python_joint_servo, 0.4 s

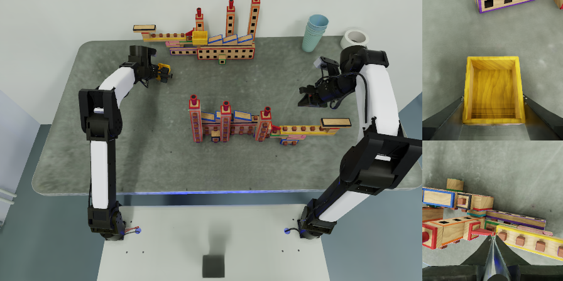R joints -11 95 92 -77 -31 -14, 343 -285 194, 22 46 -86, 14 -89 -44, 0. L joints -6 140 115 -20 9 10, 633 216 37, 65 -22 -73, -31 -95 1, 52. Camera -125 -9 823, 48 1 -88, -1 -100 -1
right.servo_j([-0.198, 1.653, 1.601, -1.340, -0.535, -0.252])
right.gripper.move(0.000)
left.servo_j([-0.097, 2.451, 2.011, -0.357, 0.154, 0.171])
left.gripper.move(0.052)

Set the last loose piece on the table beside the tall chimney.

left.servo_j([-0.075, 2.238, 1.740, -0.323, 0.322, 0.363])
left.gripper.move(0.010)
